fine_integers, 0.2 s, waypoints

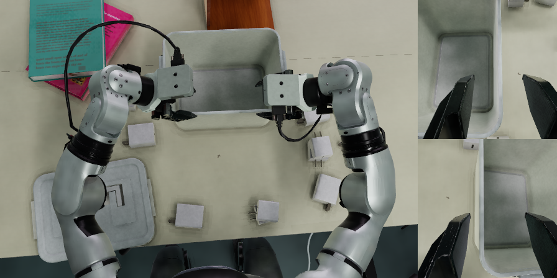R 358 -105 192, 19 70 -69, 97 -1 26, 49. L 357 26 194, 5 -71 -71, -100 -1 -6, 45. Camera 78 7 918, 28 -1 -96, -5 -100 0
35810,-10473,19208,-17447,-19273,-9921,4942,35722,2564,19416,17649,-17883,7908,4456

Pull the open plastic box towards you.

35666,-10476,18308,-17486,-19092,-9622,4866,35595,2494,18550,17619,-17892,7913,4452
